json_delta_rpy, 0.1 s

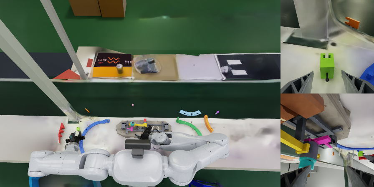R 283 32 141, 41 73 -55, -87 50 1, 45. L 305 517 30, 84 20 -51, 23 -97 1, 36. Camera -124 -32 1317, 53 4 -85, 3 -100 -2

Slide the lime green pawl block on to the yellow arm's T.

{"right": {"grip": 0.55}, "left": {"position": {"x": 2.2, "y": 0.7, "z": -1.6}, "grip": 0.43}}
